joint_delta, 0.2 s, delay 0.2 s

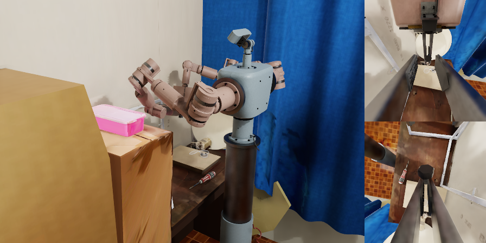R joints -16 74 37 -59 77 100 -63, 507 -168 397, -7 33 -94, 98 19 0, 4. L joints -24 96 -135 91 71 -24 -10, 500 -101 445, 16 -93 -34, -98 -17 0, 30. Camera -676 1445 1089, 55 -76 -34, -81 -59 0

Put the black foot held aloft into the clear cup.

R423423460433470451479496 L457478499536511501474499
